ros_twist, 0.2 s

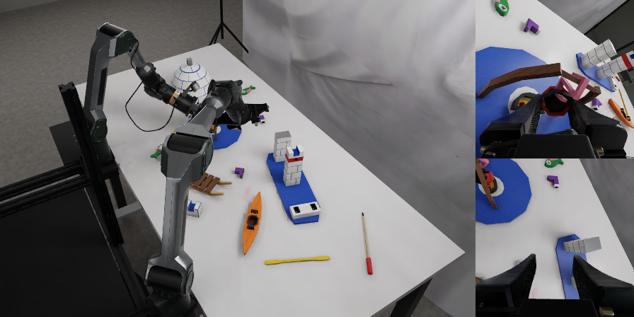R 414 49 182, 49 24 -84, 81 -47 34, 48. L 389 265 66, 61 -64 -47, -22 -71 67, 35. Camera -127 -825 1009, 36 63 -69, 86 -50 0

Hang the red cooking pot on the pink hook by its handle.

right_twist: {linear: {x: 0.000, y: 0.000, z: 0.000}, angular: {x: 0.00, y: 0.00, z: 0.00}}
right_gripper: {position: 0.050}
left_twist: {linear: {x: 0.008, y: -0.001, z: -0.011}, angular: {x: 0.00, y: 0.00, z: 0.00}}
left_gripper: {position: 0.025}
